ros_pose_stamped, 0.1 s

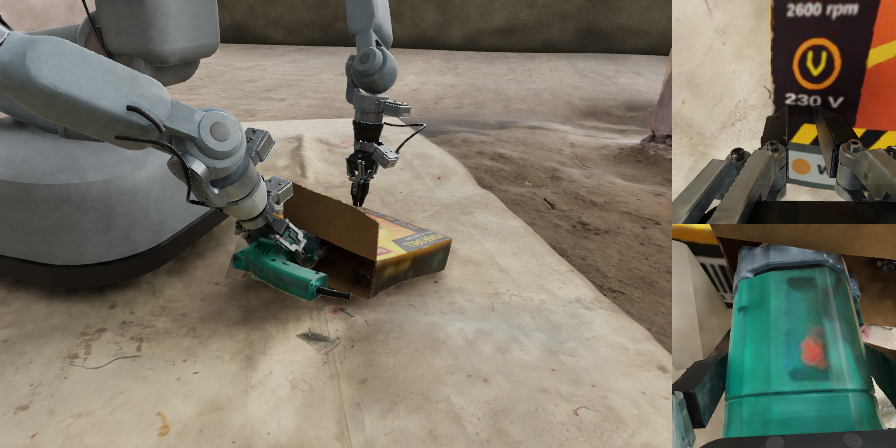R 285 -143 106, 10 53 -84, 98 -21 -2, 88. L 337 169 99, -7 -10 -99, -34 -93 12, 19. Camera 627 -885 532, -28 87 -41, 95 31 0
right_pose: {position: {x: 0.2850, y: -0.1433, z: 0.1060}, orientation: {x: -0.747, y: -0.603, z: -0.213, w: 0.183}}
right_gripper: {position: 0.0884}
left_pose: {position: {x: 0.3372, y: 0.1692, z: 0.0993}, orientation: {x: 0.983, y: -0.175, z: -0.027, w: 0.056}}
left_gripper: {position: 0.0193}

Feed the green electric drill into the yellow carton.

right_pose: {position: {x: 0.2882, y: -0.1349, z: 0.1038}, orientation: {x: -0.748, y: -0.602, z: -0.212, w: 0.182}}
right_gripper: {position: 0.0663}
left_pose: {position: {x: 0.3362, y: 0.1691, z: 0.0965}, orientation: {x: 0.983, y: -0.175, z: -0.028, w: 0.056}}
left_gripper: {position: 0.0200}
